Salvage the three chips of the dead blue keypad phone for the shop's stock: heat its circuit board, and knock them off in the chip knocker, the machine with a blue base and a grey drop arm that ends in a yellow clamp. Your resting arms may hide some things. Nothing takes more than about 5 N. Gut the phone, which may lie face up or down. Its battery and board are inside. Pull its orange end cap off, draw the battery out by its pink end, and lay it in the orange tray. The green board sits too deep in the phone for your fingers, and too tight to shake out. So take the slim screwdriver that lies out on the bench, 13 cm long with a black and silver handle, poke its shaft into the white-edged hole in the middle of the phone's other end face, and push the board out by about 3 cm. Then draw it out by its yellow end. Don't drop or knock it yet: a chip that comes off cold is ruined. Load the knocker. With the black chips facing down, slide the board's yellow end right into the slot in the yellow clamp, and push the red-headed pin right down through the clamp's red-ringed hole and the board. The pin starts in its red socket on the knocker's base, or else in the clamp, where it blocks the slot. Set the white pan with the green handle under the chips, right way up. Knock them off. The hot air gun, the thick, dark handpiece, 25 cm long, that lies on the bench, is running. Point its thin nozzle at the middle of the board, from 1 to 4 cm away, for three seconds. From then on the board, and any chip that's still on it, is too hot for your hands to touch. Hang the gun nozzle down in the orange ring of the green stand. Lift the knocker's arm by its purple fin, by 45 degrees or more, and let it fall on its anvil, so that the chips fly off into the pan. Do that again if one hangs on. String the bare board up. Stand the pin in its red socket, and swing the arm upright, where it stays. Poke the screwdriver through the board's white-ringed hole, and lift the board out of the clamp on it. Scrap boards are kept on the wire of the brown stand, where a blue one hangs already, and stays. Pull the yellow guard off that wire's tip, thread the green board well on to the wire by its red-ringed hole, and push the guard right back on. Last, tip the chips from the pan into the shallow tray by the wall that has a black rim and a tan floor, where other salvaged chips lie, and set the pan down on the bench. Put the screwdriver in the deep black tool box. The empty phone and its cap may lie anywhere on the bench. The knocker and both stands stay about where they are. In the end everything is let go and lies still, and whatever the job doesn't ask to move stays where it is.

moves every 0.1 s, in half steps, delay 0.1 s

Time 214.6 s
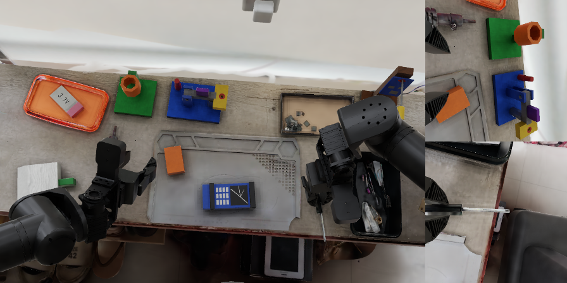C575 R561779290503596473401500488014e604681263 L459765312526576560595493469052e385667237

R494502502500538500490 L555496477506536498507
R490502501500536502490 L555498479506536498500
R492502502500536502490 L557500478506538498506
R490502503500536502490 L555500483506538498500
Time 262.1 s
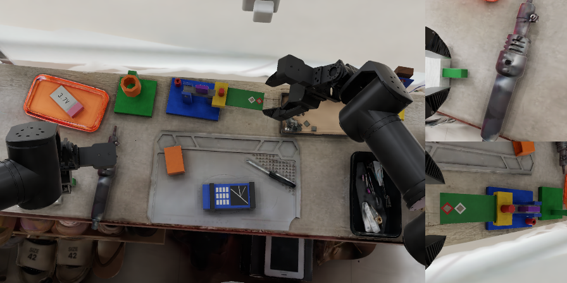C575 R531767350440580510514498599065e590688266 L412773302484599499513501401039e390653255

L488510495496504502500
L494506496
L498504498
hold
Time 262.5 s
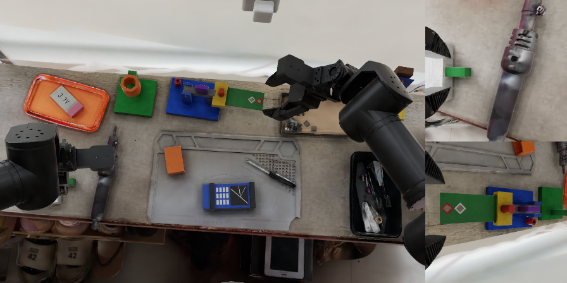C575 R531767350440580510514498599065e590688266 L410774302482598497511499401039e390653255

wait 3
R501492486488510503500 L500530498500500500493
R502484472476520507500 L500558500500500500493
R502478466473522510500 L500560496498500500494
R502480464472522508500 L500548496
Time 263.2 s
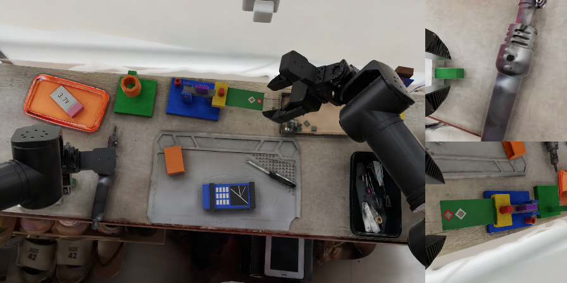C575 R531765347439579507523509597065e592688264 L410781302482598498510500401034e392656257

R498480466474522508500 L500524498
R496480468474522508500 L500508498
R494482472472522508500
R493482476472522508500
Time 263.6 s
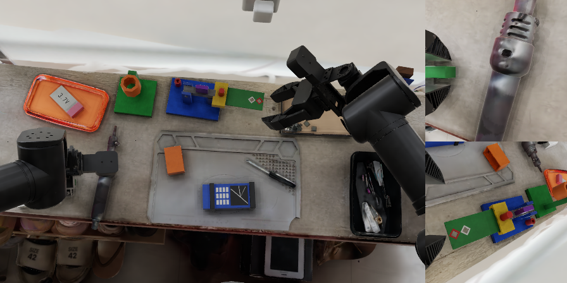C575 R531761340435576502537530588065e595689262 L410785302482598497510499401032e394659259

R487484481472524508500 L502500500500498500467
R481486481472524508500 L502500500500498500467
R475486486475522510493 L500500500502500500476
R473486488475522510493 L500500500500500500485
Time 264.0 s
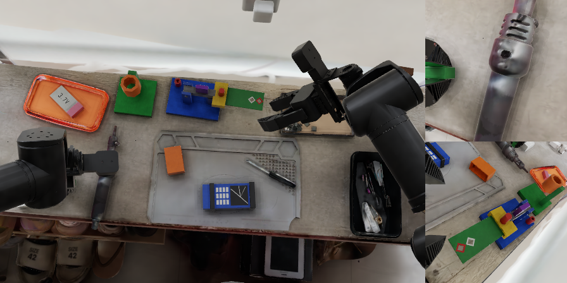C575 R528758336431572498548548573065e593690263 L410785302482598497511499401016e394659259

R473490488472524508491 L500500498500500500485
R475490490470524508494 L500500500500500500484
R477490491474520508493 L502470500
R482492493478518505495 L504440500502500498490
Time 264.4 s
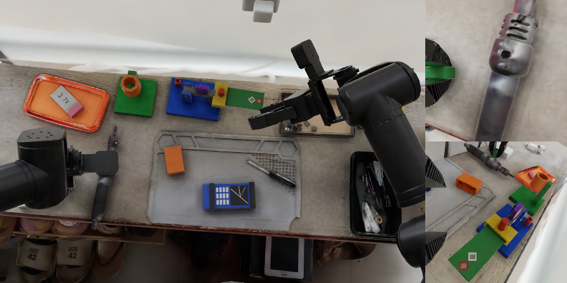C575 R522756333426567496555564553056e588691264 L410785301482598497511499401016e393658258

R482492493482516505500 L507428510506502496490
R477492491478518507495 L529440514513504489490
R477492489472522508500e480498507 L551450517521504483490
R484494493482514505500e495494508 L539468512515502487490
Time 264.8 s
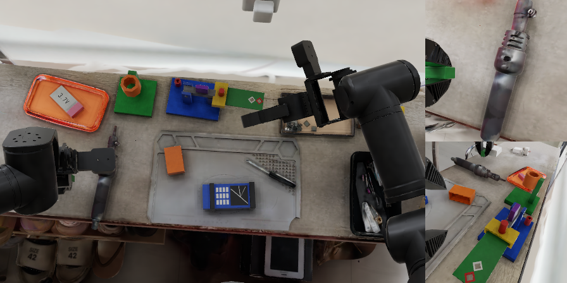C575 R517754331423563496558573536051e583691265 L414773302487599503509504401016e389653252

R490494497484514503495 L541470513517504485490
R484492493478518505500 L555466517523506479490
R481492491482514507500 L543474511517504483490
R483494491480516507500 L543472513517504485490
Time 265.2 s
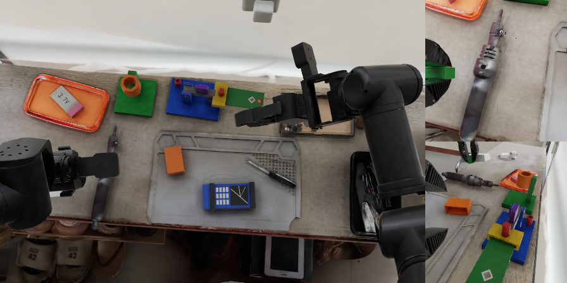C575 R514752330420560496558579519047e580691266 L423767304499599516508516402016e384652245

R479492489476520507500e496500500 L555466519525506480490
R485496491482514505500 L545474509517506485490
R490500493482514503493 L542476505515504485490
R479492491476518507493 L557468514523506479490
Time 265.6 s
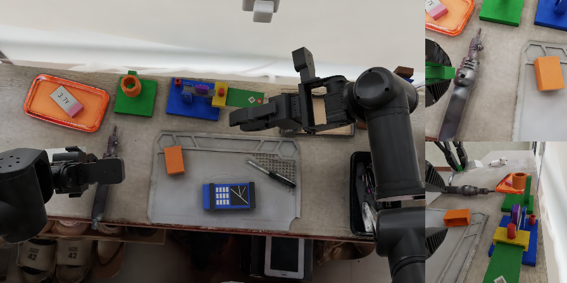C575 R510751329418557498557582502045e578692266 L432762307511595529507528404016e382651239

R483498489480514507495 L543476507517504483490
R485500489480514505495 L541478507515504485490
R477490489476518507500 L555470515523506481490
R483496489482514507500 L543476507517504485490
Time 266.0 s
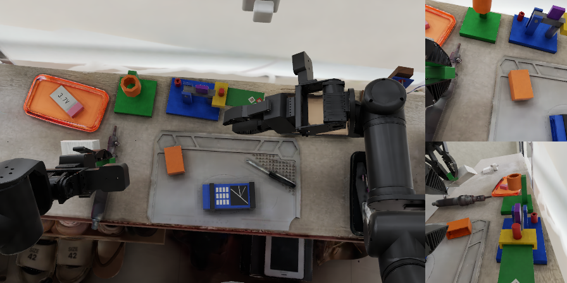C575 R506749328415553500553584485039e575694264 L442757310524588541508540409016e381651234

R483496489480516507495e490530471 L540478505515504485490
R479490491476520507500e485538457 L555470513523506479490
R483506483482512501500 L542480505515504485490
R479506481482512503495 L538484504515504485490
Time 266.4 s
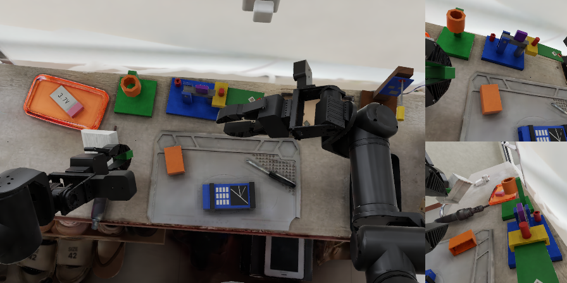C575 R503747326413549503545583467034e571700258 L452751312536578552511552415016e380652232

R479490491478518507500 L557474512523506479490
R481500483484510505500 L542484503513504485490
R491506489 L538486504513504487490
Re526500496 L555474513523506481490
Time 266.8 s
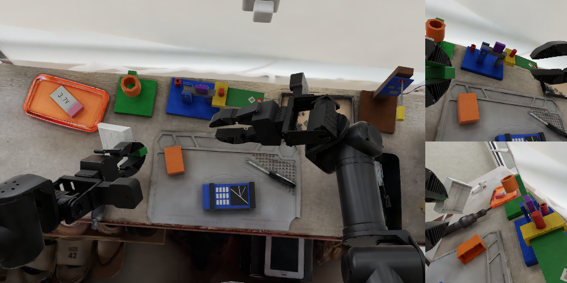C575 R499746325411546505539580454030e569705251 L460747314546566559515560421016e381653233

Re532498498 L542484505515506485490
R504506494 L540488503515504485490
R498502494 L553476513523506481490
L542488503513506487490
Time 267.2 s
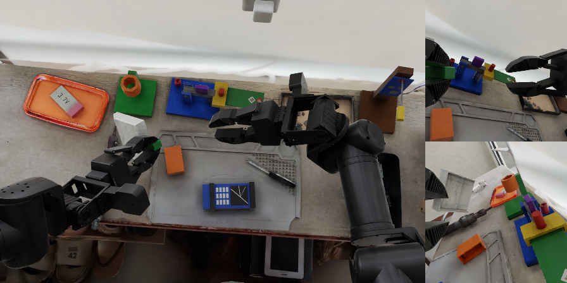C575 R499746325412546505539579454030e573705251 L470742317555550566521569430016e382655237

Re536496502 L538488506515504487490
Re542494501 L555476513525504478490
R504506496 L544486505515506485490
R496498498 L534492504511504489490
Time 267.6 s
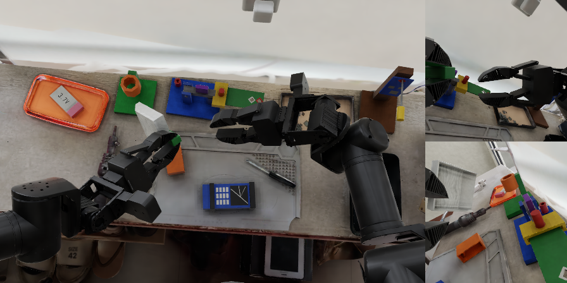C575 R499746324412547505540579454030e577704251 L480738318563534570527574439016e386659244

L539482510517504485490
Re532492504 L547482507517506483490
Re536490506 L522492507509502491490
R502506498 L518494505508502494490
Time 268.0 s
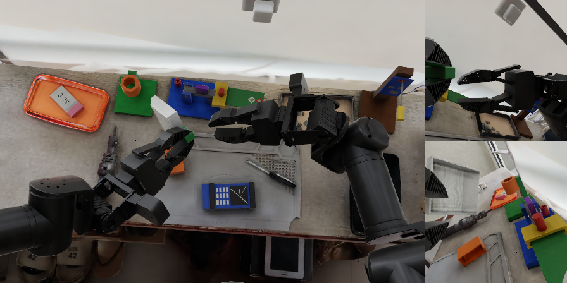C575 R499746325411546505539580454030e578704251 L487735320567521571533577446016e389663249

L520490505508502494490
L524490504508504494490
L518490503508502494490
Re526490504 L516492503508502494490
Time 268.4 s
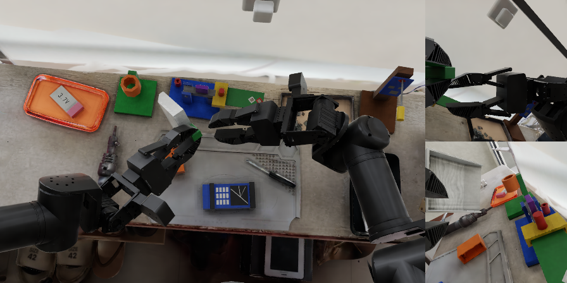C575 R499746324412547505540580454030e580703252 L491733320569514571536578449016e392666252

Re528490506 L516494503506502494490
R502502498 L514492505506502496490
L514492503506502496490
L510494501
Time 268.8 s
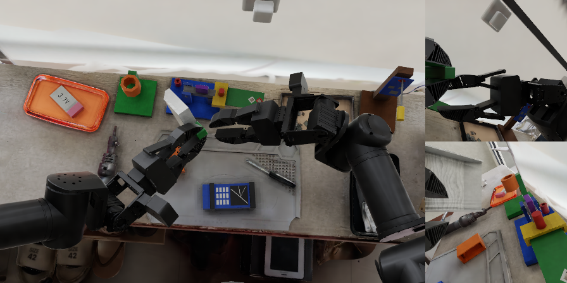C575 R499746325412547505540579454030e583702253 L493732321570509571538579452016e393667254

L506498500
hold
hold
hold
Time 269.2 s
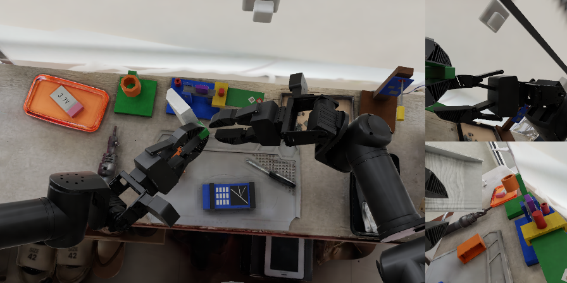C575 R499746324412547505539579454030e583702253 L494732321570508571539579453016e394668254

hold
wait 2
R486508499500500498495
R476514498500502498495
R470514496
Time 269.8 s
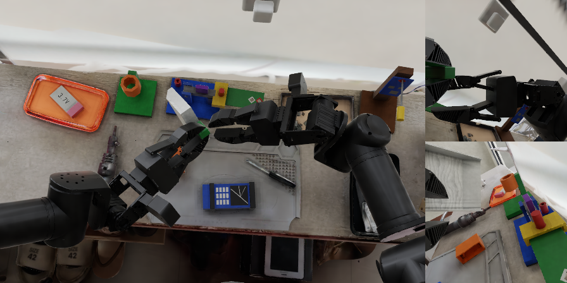C575 R498747325412547505540579454028e583702253 L494731321571507570539579453016e394668254

R478514495
R482512497e503492510
R486512499e507490512
R490512499
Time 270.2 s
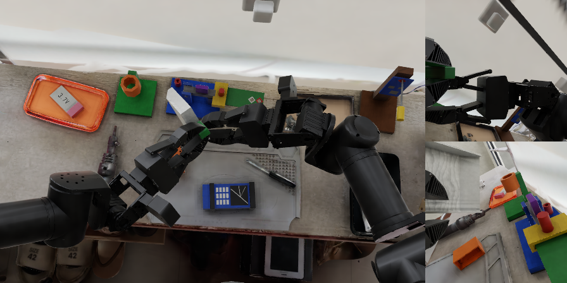C575 R493749325412547506539579453026e581702254 L494731321571507570539579453016e394668254

R488510499
R486510499
R490508499
R496506500e504492508
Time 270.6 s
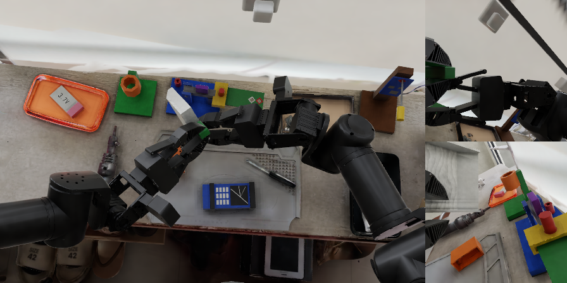C575 R491750324412547506539579454026e581701255 L494731321571507570539579453016e394668254

R500504500e508492507
R502506498
hold
R500500500500500500474
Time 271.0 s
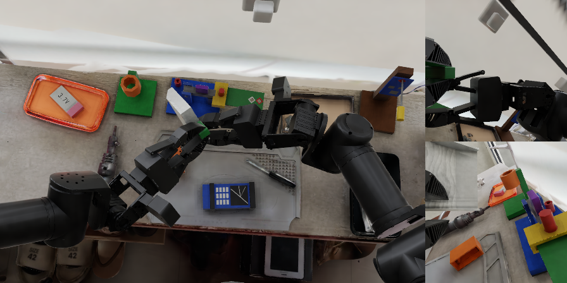C575 R491751324412547506539579453026e582700256 L494731321571507570539579453016e394668254

R500502500500500500474
R500502500500500500482
hold
hold
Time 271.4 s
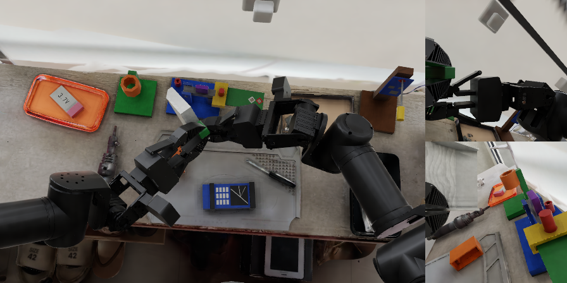C575 R490751325412547506539579453003e582700256 L494731321570507571539579453016e394668254

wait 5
L500500500500500500518
L500500500500500500518
L500500500500500500517
L500500500500500500508
hold
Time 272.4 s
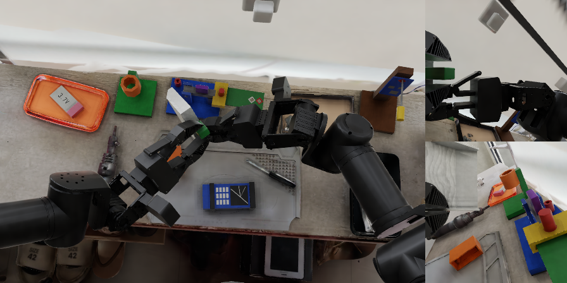C575 R491751324412547506539579453003e582700256 L494731321571507571539579453032e394668254

hold
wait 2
L477500481
L455500461498498498500
L443504453496494498500
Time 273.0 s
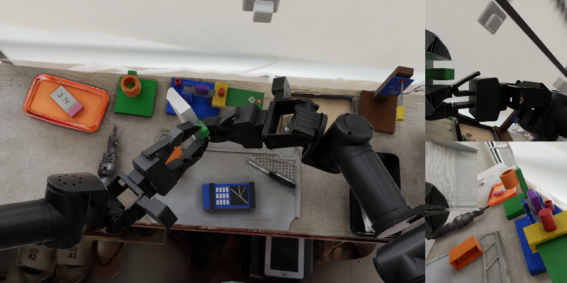C575 R491751324412547506539579453003e582700256 L492731319571507570539579453033e393667252

L450518465484486495500
L450530477474478494500
Re512492507 L451536481471476492506
Re515490509 L449536481471476492506
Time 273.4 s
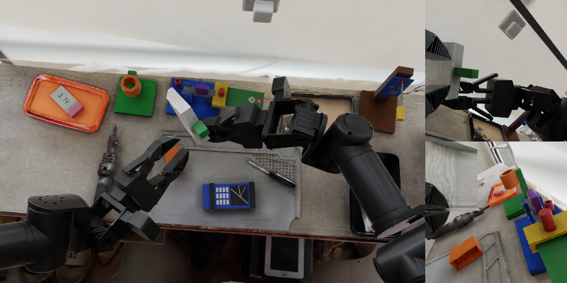C575 R490751324412547506539579453003e582700255 L482734313563513577548572449034e388665245

R516510497509500483497 L449538483469474492507
R528514494516502473497 L451536483469474490505
R534510492522502471497 L453536481471476490506
R531512490522502471497 L449536481471474492500
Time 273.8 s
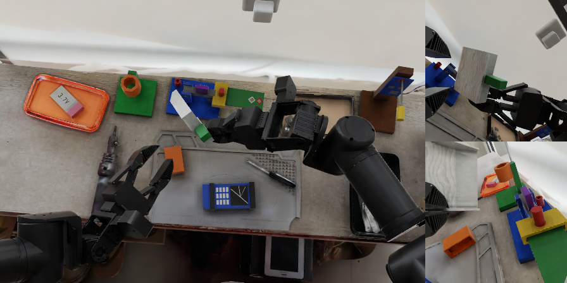C575 R495753324419558511550577459003e588701253 L472741310550526583562557445041e385664240

R529512488520502471497 L449536481469474492505
R529512488518502471497 L451534481469476492500
R527514488520500471497 L451534483471476492505
R527516486520500471497 L451534483471474492500
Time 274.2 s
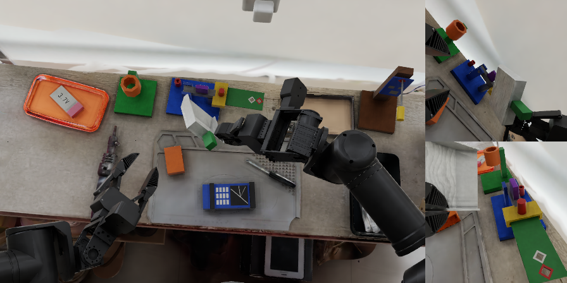C575 R502756324435573523566569469003e594702247 L461749307537541583574541447046e383663235

R525520484518500471497 L451534483471474490505
R523520487518500471497 L451532483471476492500
R523522489518500471497 L451532483471474492505
R523524489520500471497 L451532485473474492500
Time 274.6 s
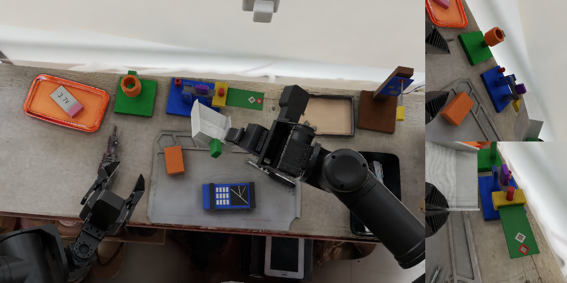C575 R510760324454581535580555477003e596703243 L452756304525556579586525455050e382660232

R521528489518500471497 L453532487473476492506
R519528489518500471497 L449532485471476492500
R520528493518500471497 L451528487471474492506
R515530491518500471497 L451528489473474492500
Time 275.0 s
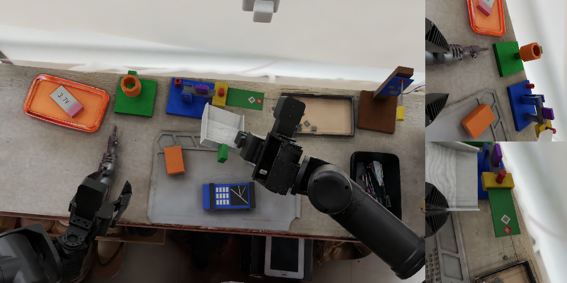C575 R517764325474583549591538482003e596705240 L442763300516571569594511468056e381658229

R516532493516500473497 L453528489473476492505
R511532491514498475497 L453526491476478494500
R509526491509498481497 L466516496486484495500
R507526492509498483497 L484506501496494498500
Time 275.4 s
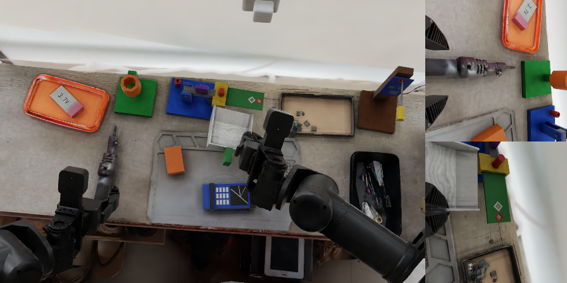C575 R521769326491580559596522485003e593706239 L434769297510581557598500482061e380656228

R512526497513500481497 L492502501
R510528493511500481497 L496500500
R501520490503498492497 L496500500
R501516492504498494497 L496500500
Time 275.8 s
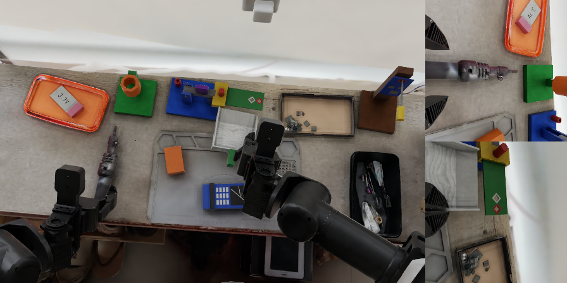C575 R524772327502575566598511485003e591708239 L433770297510582556599499484061e380656228

R504516496505498490497
R504520494505498488497
R504520494505498490497
R506518496507498490497
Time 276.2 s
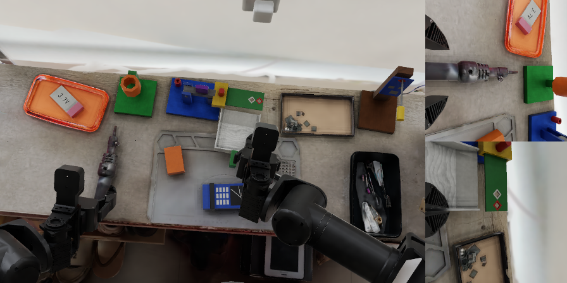C575 R526774327508572569599504484003e589708238 L432770297510582556599500484061e380656227

R504516494505498492497
R500512494
R496508494
R494506494
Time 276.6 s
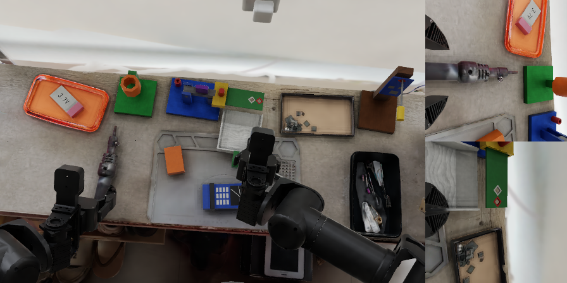C575 R527775327512569571599500484003e588709238 L432770297510582556599500484061e380656227

R496506494
R496506494
R498504496
hold
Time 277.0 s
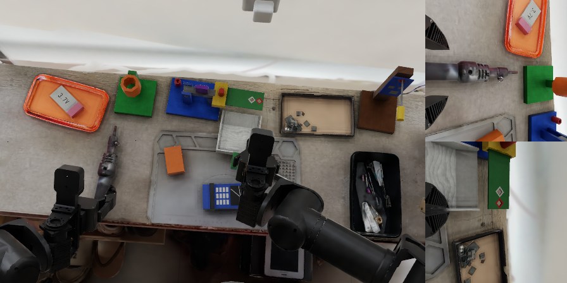C575 R527776327511569571599500485003e588709238 L432770297510582556599500484061e380656228

hold
hold
R502504528 L501522508
R506510558 L501544514
R507504550 L504538506
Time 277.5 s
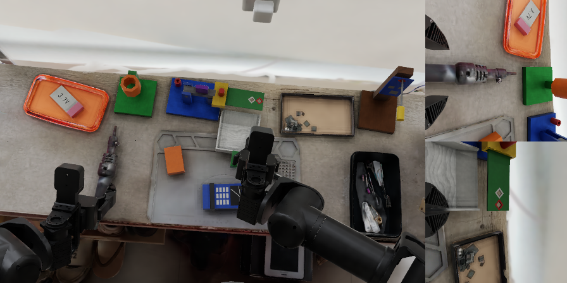C575 R526777330510570571599500486003e587708240 L432772299509581557599500484061e380657229

R509506552 L502536500
R506512560 L504542506
R509504550 L504534502
R508514534 L502528496
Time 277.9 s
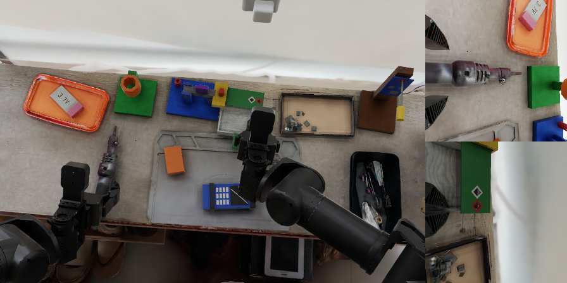C575 R528778341510569571599500485003e583707246 L432779301509582557599500484061e383662234

R502530528 L502530494
R505520520498502500519 L502524494
R504506508500502500519 L502512494
R500500502500500500516 L502504496
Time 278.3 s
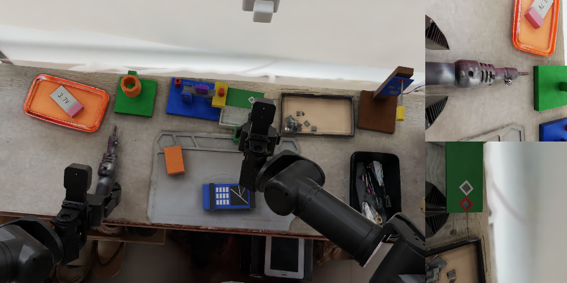C575 R528782345511570571599500485009e579706248 L432783301509582557599500484061e384665236

R500502500500500500507 L504502496
L504502496
L504502496
L504502496
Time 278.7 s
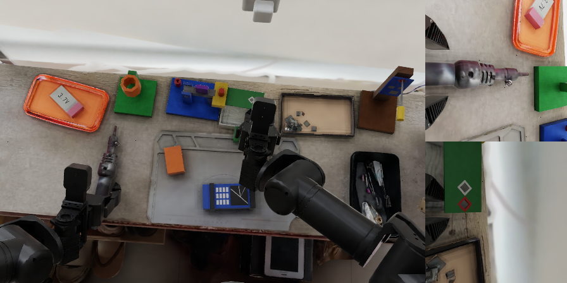C575 R528782346511570571599500485020e580706248 L432783301509582557599500484061e384665236

L502502498
R497482480
R493462460
R493458446504490502500 L500500500498500500460
R496464440508482501500 L500500500498500500460
R508478431512474501505 L500498502500500500460
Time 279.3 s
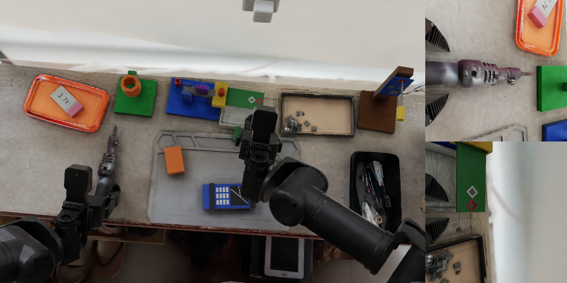C575 R528775338508568573599501488020e587706244 L432784300509582556599500484046e384665237

R505482428514470503505 L500498502502500500464
R511486425514468501507 L500498502502500500470
R509484425516466501505 L500500500500500500470
R511484425516466503505 L500500500500500500470
